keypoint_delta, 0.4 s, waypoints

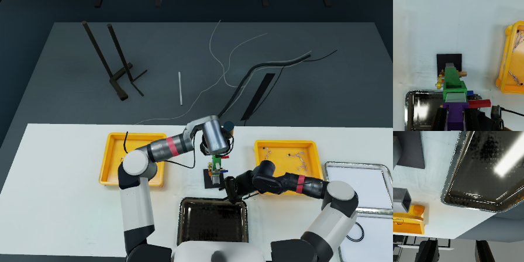R 102 1122 239, -60 79 -14, 26 3 -97, 35. L 67 953 392, 9 98 17, 99 -11 7, 14. Camera 1309, -2 89 45, 100 2 0

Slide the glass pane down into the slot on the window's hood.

R500500501502499493500499502 L500504500486501499514499501
